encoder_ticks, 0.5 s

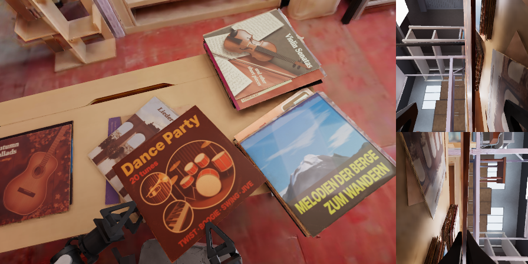R joints 50 -12 4 117 95 21 -23, 278 -118 110, 84 55 -4, 4 2 100, 4. L joints -42 12 -6 -114 -98 -31 -23, 303 75 118, 71 -71 -1, 1 1 -100, 90. Camera 280 -152 725, 37 14 -92, 11 -99 -10
2611,1917,2094,3375,3123,2290,1781,4,1569,2186,1981,747,934,1690,1788,90

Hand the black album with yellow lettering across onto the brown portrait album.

2609,1907,2102,3381,3115,2279,1770,0,1579,2176,1973,750,934,1695,1797,90
